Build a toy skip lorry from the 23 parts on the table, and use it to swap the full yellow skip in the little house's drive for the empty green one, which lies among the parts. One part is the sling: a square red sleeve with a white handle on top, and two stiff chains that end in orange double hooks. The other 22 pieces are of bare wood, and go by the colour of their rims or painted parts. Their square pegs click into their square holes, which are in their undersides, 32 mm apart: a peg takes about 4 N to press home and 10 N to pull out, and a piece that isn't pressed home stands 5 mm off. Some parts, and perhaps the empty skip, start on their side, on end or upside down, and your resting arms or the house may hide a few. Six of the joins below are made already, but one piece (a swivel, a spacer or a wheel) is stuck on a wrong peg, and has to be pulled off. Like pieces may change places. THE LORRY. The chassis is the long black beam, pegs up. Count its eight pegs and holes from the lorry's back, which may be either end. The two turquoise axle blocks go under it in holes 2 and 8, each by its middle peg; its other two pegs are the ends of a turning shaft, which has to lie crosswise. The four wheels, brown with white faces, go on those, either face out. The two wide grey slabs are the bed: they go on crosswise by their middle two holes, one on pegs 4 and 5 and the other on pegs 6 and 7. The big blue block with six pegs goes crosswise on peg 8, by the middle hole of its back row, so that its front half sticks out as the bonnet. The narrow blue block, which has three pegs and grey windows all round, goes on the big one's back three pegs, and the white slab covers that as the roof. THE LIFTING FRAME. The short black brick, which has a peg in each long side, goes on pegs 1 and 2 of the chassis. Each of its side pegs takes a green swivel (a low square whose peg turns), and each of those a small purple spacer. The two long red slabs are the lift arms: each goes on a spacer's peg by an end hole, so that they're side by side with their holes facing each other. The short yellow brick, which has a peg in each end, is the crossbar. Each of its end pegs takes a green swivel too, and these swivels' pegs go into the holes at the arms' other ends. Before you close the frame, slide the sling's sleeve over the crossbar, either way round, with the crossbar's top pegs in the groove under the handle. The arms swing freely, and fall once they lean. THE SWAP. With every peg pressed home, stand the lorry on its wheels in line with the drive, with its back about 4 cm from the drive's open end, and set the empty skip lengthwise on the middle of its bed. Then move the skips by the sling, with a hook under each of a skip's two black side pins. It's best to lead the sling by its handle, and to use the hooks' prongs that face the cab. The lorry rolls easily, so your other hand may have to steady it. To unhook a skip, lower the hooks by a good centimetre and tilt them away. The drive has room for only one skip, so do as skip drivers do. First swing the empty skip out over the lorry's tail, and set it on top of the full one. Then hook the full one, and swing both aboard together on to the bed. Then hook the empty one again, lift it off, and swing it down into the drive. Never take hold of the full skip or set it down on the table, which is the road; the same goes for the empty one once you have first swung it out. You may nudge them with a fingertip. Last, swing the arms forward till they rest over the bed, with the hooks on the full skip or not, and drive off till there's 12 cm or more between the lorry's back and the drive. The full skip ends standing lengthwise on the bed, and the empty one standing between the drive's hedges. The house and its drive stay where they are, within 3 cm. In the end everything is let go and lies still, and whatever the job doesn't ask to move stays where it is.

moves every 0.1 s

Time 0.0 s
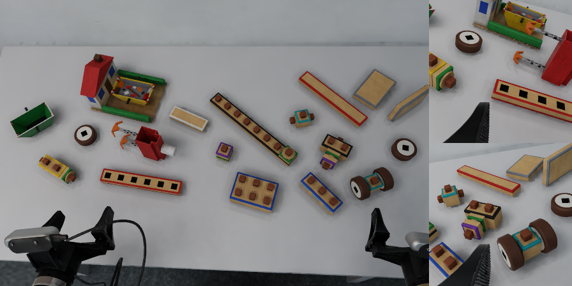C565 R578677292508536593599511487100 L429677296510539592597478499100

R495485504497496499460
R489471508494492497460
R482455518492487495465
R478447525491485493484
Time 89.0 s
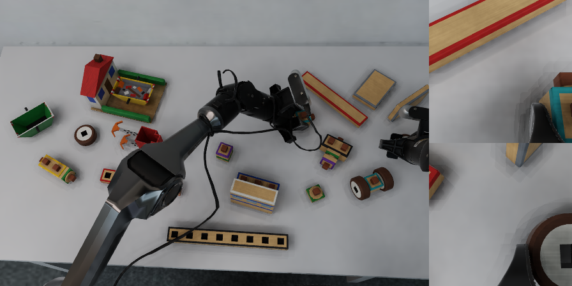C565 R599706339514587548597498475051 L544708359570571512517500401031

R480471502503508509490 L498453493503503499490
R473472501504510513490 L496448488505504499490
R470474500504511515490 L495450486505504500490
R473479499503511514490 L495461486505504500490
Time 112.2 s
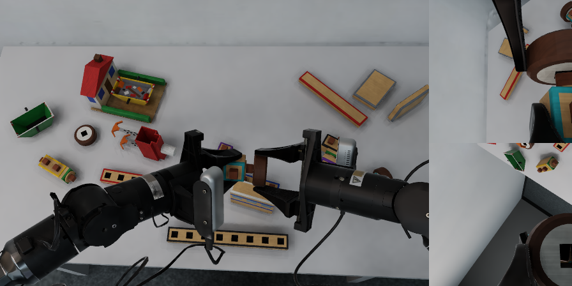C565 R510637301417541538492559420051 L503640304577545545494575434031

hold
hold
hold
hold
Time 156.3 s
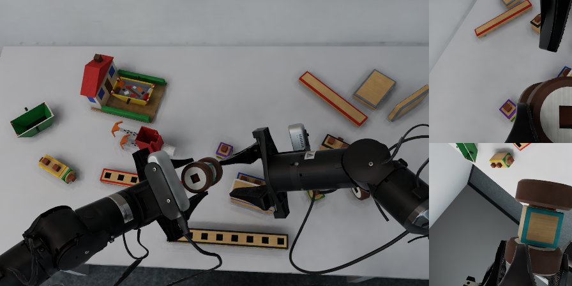C565 R499650303415551514525561425050 L485649303566554553537538415051

R508468495527493496500 L493470497500496491490
R508467496527494496500 L492471496500496491490
R509468497527494495500 L492472496499496491490
R509470499527494495500 L492473496498496491490
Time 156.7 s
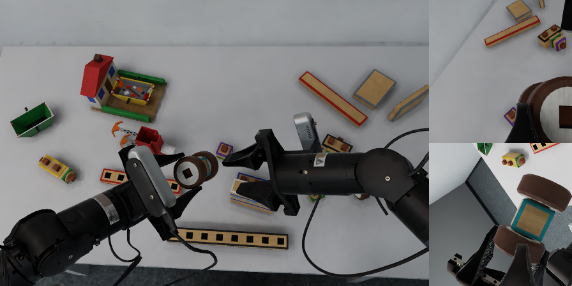C565 R501641301417552521534576446050 L483642303568548556544534417051

R509473501527495494500 L492476496497495490490
R509474502527495493500 L492477496496495490490
R509475504527495493500 L492480497494494490490
R510476505528495492500 L493481498494494490490
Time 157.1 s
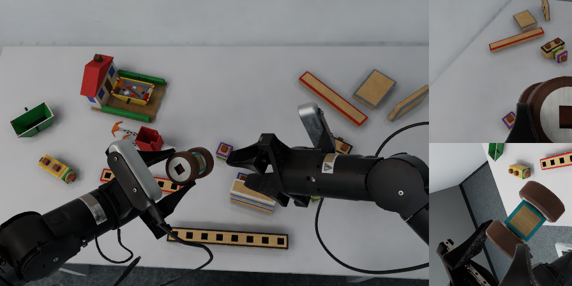C565 R503636301420553529545584469050 L481637302568545558552526419051

R509477507527495492500 L493482499493494489490
R509478508527496492500 L493483499493494489490
R508478510527496491500 L494484499492493488490
R508478511527496491500 L495485499492493488490
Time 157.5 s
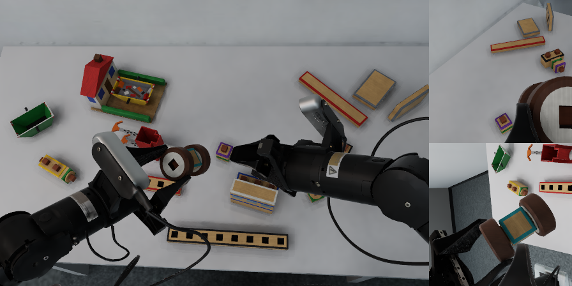C565 R505632303424553537555583493050 L479634303568543559560513421051

R508477512527496491500 L494486500491493488490
R508476512527496491500 L494487500491493489490
R507475511527496490500 L494487499491493489490
R507474511527496490500 L495487499491493488490
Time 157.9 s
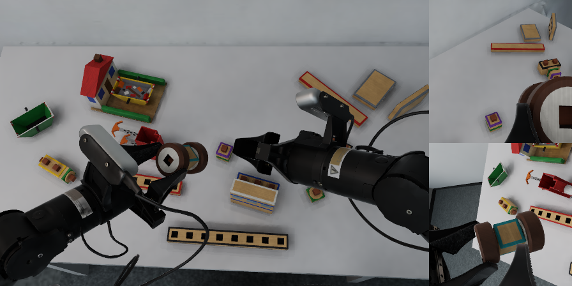C565 R506628306428552546565574517050 L478632304567542561568498427051

R507473512527496490500 L494486500492493488490
R507472512527496491500 L495486500492493488490
R506471512527497490500 L495487500491494488490
R506471512527497490500 L495487500491493487490
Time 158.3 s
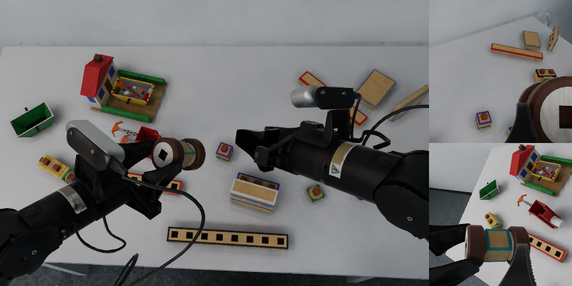C565 R508623309432549555572558537050 L476630306566541562573482434051

R505471513527497490500 L495488500491493487490
R504472513527497489500 L496488500490493487490
R502472513526496489500 L495488501490493487490
R501473514525497488500 L496489501490493487490
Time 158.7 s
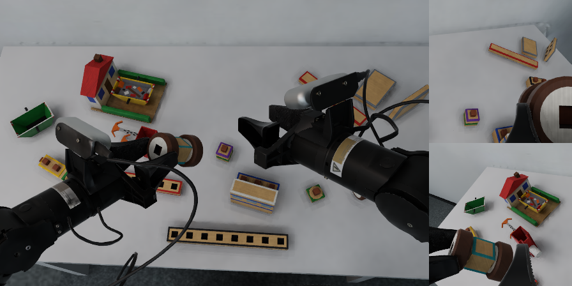C565 R509616313436543564577537553050 L474629307566540564575465444051

R500475514525497488500 L496490502489493486490
R499476514525497488500 L497491503489493486490
R498476514525497487500 L497491503489493486490
R496476513524497487500 L497492503488492486490
